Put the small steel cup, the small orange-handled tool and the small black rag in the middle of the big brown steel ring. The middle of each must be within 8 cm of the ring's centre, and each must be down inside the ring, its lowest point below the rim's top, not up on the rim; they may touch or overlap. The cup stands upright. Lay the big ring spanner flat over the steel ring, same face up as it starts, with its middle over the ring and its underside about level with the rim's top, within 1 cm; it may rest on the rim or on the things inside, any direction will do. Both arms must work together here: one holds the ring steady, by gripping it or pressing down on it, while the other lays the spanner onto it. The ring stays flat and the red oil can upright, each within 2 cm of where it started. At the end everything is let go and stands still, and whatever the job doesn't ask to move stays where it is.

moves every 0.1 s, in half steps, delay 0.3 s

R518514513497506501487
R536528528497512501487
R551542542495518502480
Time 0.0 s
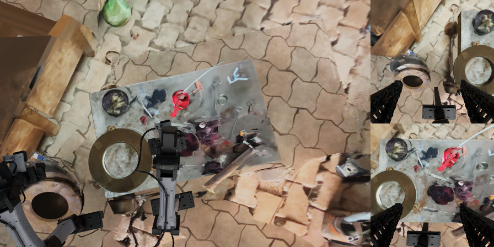C579 R479787291490588546598500522094 L343789260488589543597502523094

R560550552494520504486
R561550557495522502478
R560548557496524503485
R560546555496528503478
R565546555496532503485
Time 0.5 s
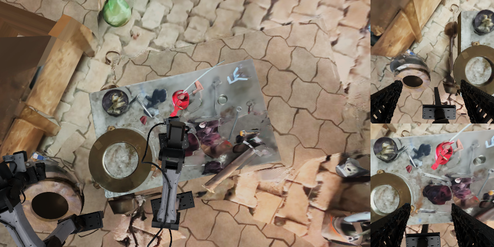C579 R488795297495590542599501511060 L343789260488589543597502523094

R568548554496536503481
R570550553496540500488
R570550553496542500494
R573550552496544498500
R577546553498544499500
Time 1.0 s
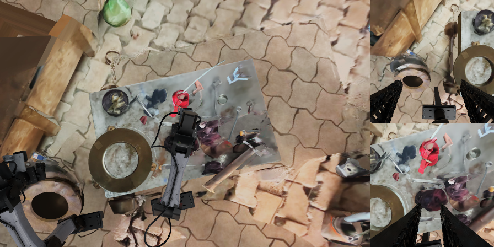C579 R497803306499592539600503496030 L343789260488589543597502523094

R578540554501546498500
R579534557502546496500
R578530559505548494500
R578530559505548494500
R582532556505548494500
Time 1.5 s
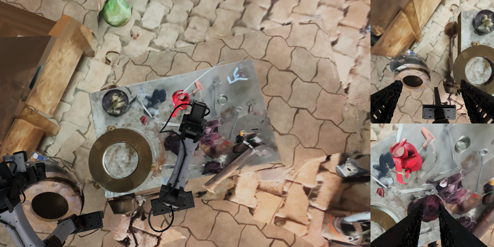C579 R510817315507594532595503470027 L343789260488589543597502523094

R584532557505548494500
R585534555506548492500
R583536554506546492500
R582536552504546491500
R584536552506544492500
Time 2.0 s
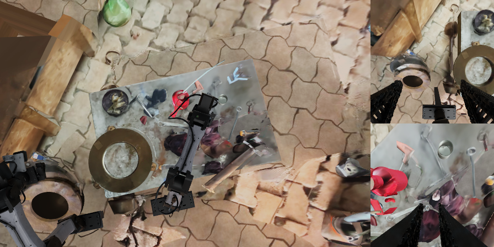C579 R522826326517594529585501447027 L343789260488589543597502523094

R583538550506544492500
R583540545506542492500
R578538541504538491500
R563526530503530493500
R555522524503526493500
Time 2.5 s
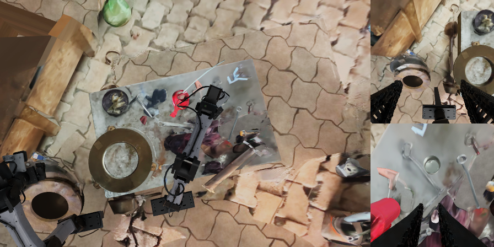C579 R533834335524593526572500430027 L343789260488589543597502523094

R550516517501522494500
R546518515501520494500
R542520509498518495500
R536524499495516497500
R532520497495514497500
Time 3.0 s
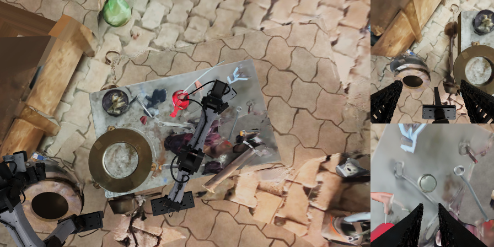C579 R543840344531591526561502421027 L343789260488589543597502523094

R528520491494514499500
R526520488492514498500
R526522488492512498500
R526522488489512499500
R521520483489510499500
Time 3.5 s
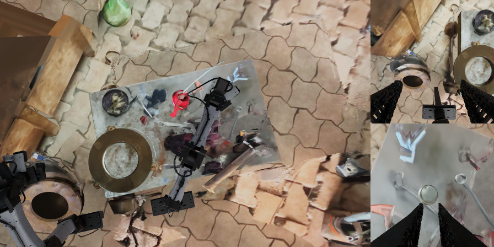C579 R546841347533591527558503419027 L343789260488589543597502523094

R518518480489510499500
R513518473489508499500
R513516473489508499500
R512516475489508499500
R512516475489508499500
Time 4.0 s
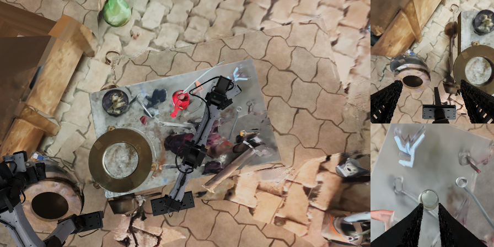C579 R548842349534590526556503417027 L343789260488589543597502523094

R511516476491508500500
R508514484493506501500
R502512490495502502500
R498512495
R496506500
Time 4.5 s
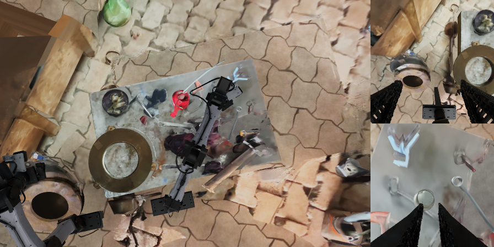C579 R550843347535591523554501416027 L343789260488589543597502523094

R496500503
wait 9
R499520502
R501536503499500502500
R500546504
R504528511
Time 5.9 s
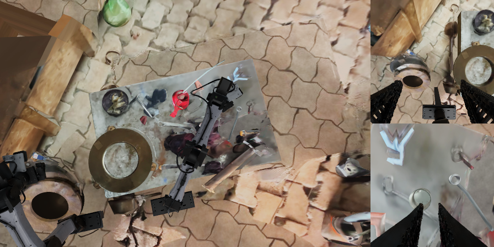C579 R550845345535592520553499415027 L343789260488589543597502523094

R505528513
R505526513
R506524516505500498500
R505520513
R505518513505500498500
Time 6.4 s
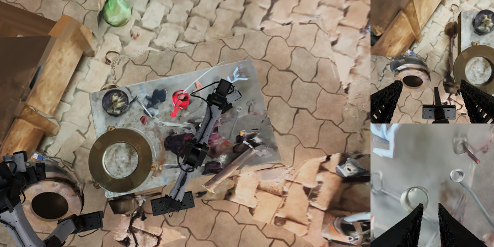C579 R549851344533593517553497415027 L343789260488589543597502523094

R505518513505500498500
R504522511505500498500
R504524511
R502520510
R503512508
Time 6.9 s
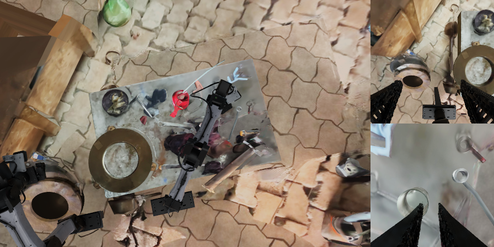C579 R549854344534593517553497415027 L343789260488589543597502523094

R501512507
R502510505
R501510507
R501510507
R500510504
R501508503
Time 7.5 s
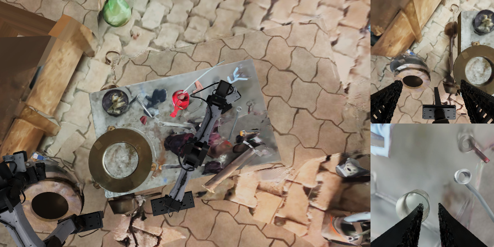C579 R550856345534592518553497415027 L343789260488589543597502523094

R499504502
hold
hold
R499500497500500500473
R500500500500500500473
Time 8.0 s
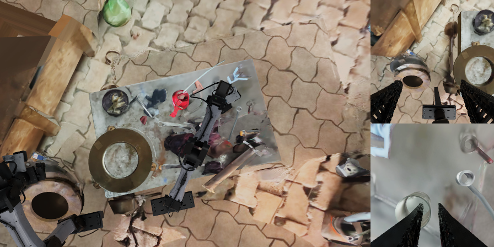C579 R550857345535592519553498415027 L343789260488589543597502523094

R499500497499500502490
R499500497499500502493
R496500498499498502493
R496500498499498502493
R496484498
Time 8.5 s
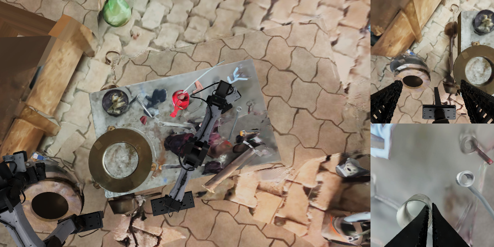C579 R550857346535592520553498415008 L343789260488589543597502523094

R496468498
R496448498
R499428502
R501414507508498497493
R502414505511498496493
R500434500508500497493
R501436503509500495493
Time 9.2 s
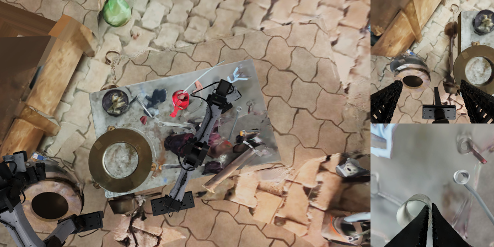C579 R550853345534592519553498415008 L342789260488589543597502523094

R503434508511500494493
R505434509511500494493
R505434509511500494493
R505434509511500494493
R504436511511500494493
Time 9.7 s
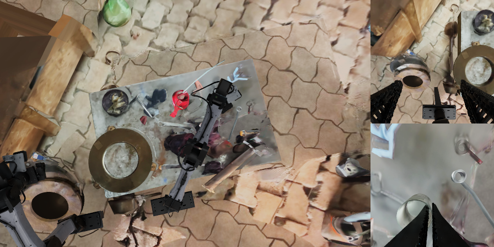C579 R549852344533593517553497415008 L342789260488589543597502523094

R505442509511500494493
R504450506511500496493
R503466504506500496493
R501488503
R500508500
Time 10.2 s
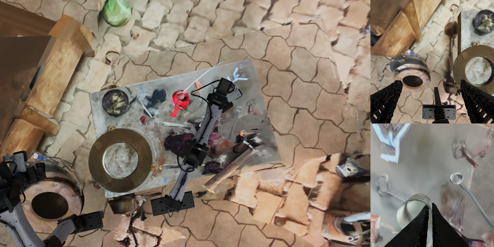C579 R550847345535592520553498415008 L342789260488589543597502523094

R499516497
R501516498
R501516498
R501516498
R501514498
R501514498
R501514498
R500514500
R495488496
R493464492497498501493
R473456477497496501493
R454464461497494501493
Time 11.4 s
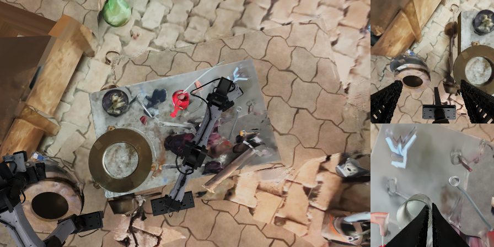C579 R550842345536591523553500415008 L342789260488589543597502523094

R434476443495490502493
R427452453505488498493
R429436473519486493493
R431438477521486492493
R432454475519486493493
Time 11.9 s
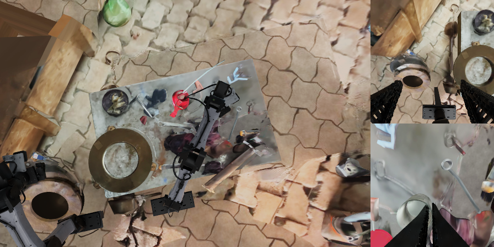C579 R541842334531594513555494417008 L342789260488589543597502523094

R434468471515486496493
R432476470514486498493
R431478468514486498493
R429476467514484498493
R427476468514484498493
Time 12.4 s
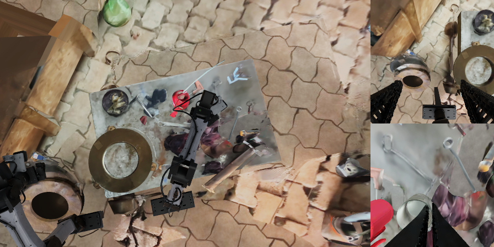C579 R527837323531594518561495421008 L342789260488589543597502523094

R427478468514484498493
R425482467513484500493
R424486464513486500493
R424488464513486501493
R423490466513488501493
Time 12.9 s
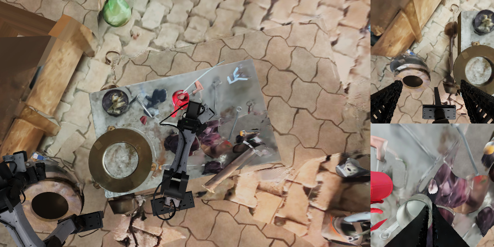C579 R514836314529593521569495427008 L342789260488589543597502523094

R423490466513488501493
R423492466511488501493
R424492464511490501493
R425494463509490500493
R426496459509492500493
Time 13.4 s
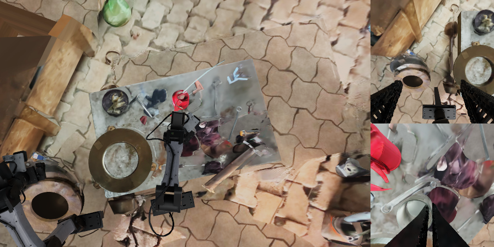C579 R498836305525594524577496436008 L342789260488589543597502523094

R428498455507492499493
R431500454505494498493
R432500453505494498493
R433502449504494497493
R434504447502494496493
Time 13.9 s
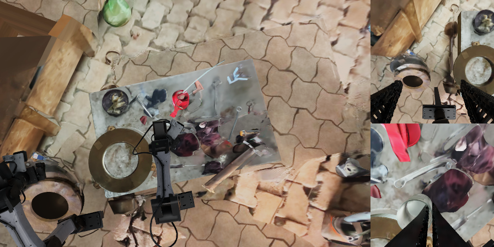C579 R481836297521593530584499446008 L342789260488589543597502523094

R436504448502496496493
R438506449502496496493
R439506447502496496493
R440506448502496496493
R442506449502498496493
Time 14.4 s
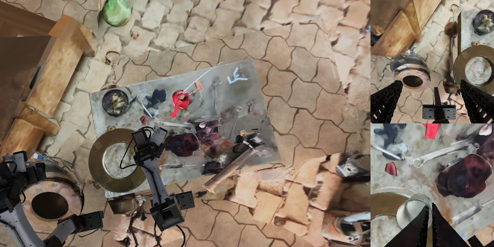C579 R463836290516593534590501456008 L342789260488589543597502523094

R443506451501498494493
R442508455501498494493
R440510459501498494493
R435510465501498494493
R433508469503498495493
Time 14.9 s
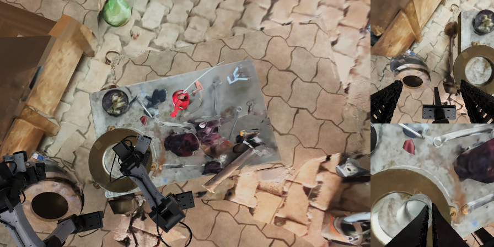C579 R446837281512593536594502465007 L342789260488589543597502523094

R433510469505498494493
R436512468505498494493
R436518468505500494493
R437520470505500494493
R438528471505500494493
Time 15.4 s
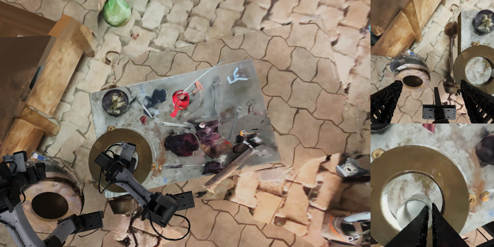C579 R430839273509593536596501473007 L342789260488589543597502523094

R444532474505500494493
R461524484504502495493
R471528495506502496493
R476530500507502499493
R475536502509502500493
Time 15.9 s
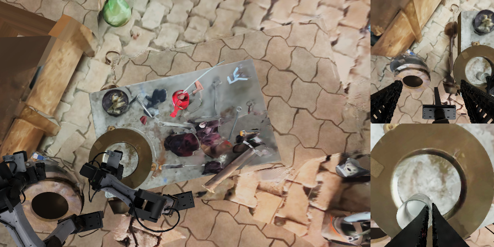C579 R416845265509593536598499478007 L342789260488589543597502523094

R476536500509500500493
R483532503509502500493
R493530506507502499493
R502530505505502498493
R506528505506502496493
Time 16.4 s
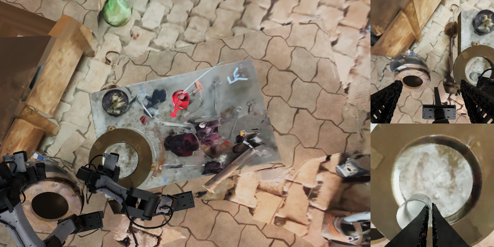C579 R411850263509593536598499479007 L342789260488589543597502523094

R510532502505502494493
R513536501505502494493
R513538501503502493493
R513532500503502493493
R513526500503502493493
